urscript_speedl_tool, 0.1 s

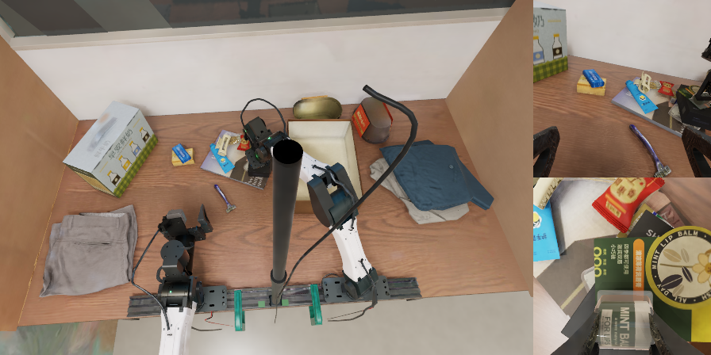R -44 910 564, -21 90 38, 87 0 49, 33. L -253 835 328, -7 16 99, 98 -19 10, 94. Camera 1007, -1 88 47, 100 2 0

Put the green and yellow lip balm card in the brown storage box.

speedl(in_tool([0.059, -0.003, -0.039, 0.00, 0.03, 0.01]), a=5) # right
rq_move(180) # right
speedl(in_tool([0.000, 0.000, 0.000, 0.00, 0.00, 0.00]), a=5) # left
rq_move(0) # left
